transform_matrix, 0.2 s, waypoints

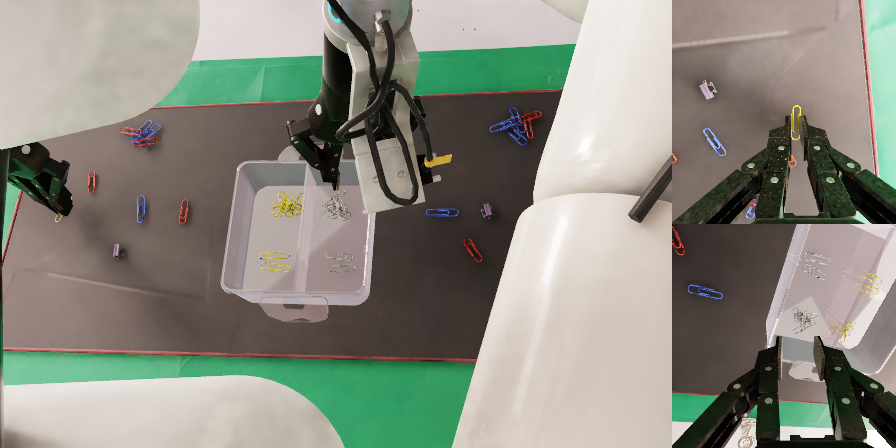R 427 -62 84, 1 20 -98, -29 94 19, 27. L 432 264 30, -1 0 -100, 29 96 -1, 7. Camera 4 -205 865, 42 18 -89, 5 -98 -17
right matrix: -0.956 -0.295 0.009 0.427 -0.287 0.936 0.203 -0.062 -0.068 0.192 -0.979 0.084; gripper: 0.027
left matrix: -0.957 0.289 -0.009 0.432 0.289 0.957 -0.004 0.264 0.007 -0.007 -1.000 0.030; gripper: 0.007

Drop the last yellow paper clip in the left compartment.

right matrix: -0.959 -0.285 0.003 0.425 -0.280 0.946 0.165 -0.085 -0.050 0.157 -0.986 0.086
left matrix: -0.960 0.281 -0.004 0.434 0.281 0.959 -0.029 0.243 -0.004 -0.029 -1.000 0.051; gripper: 0.000
